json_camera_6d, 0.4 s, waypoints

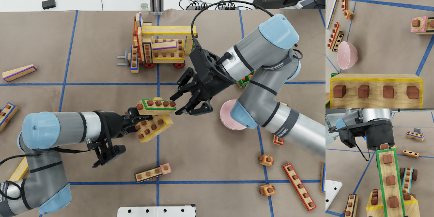R 40 -10 606, -68 49 54, -28 -86 43, 46. L -62 46 671, 65 0 76, -65 52 56, 78. Camera 805, 0 -35 -94
{"right": {"position": [0.040, -0.010, 0.606], "rotation": [-0.677, -0.148, -0.721, -0.275, -0.858, 0.434], "gripper": 0.046}, "left": {"position": [-0.062, 0.046, 0.671], "rotation": [0.391, 0.855, -0.342, -0.649, 0.519, 0.556], "gripper": 0.078}}

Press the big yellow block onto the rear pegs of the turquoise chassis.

{"right": {"position": [0.064, 0.032, 0.608], "rotation": [-0.702, -0.686, -0.191, 0.349, -0.565, 0.747], "gripper": 0.046}, "left": {"position": [-0.097, 0.050, 0.678], "rotation": [0.816, 0.422, -0.394, -0.319, 0.898, 0.302], "gripper": 0.038}}
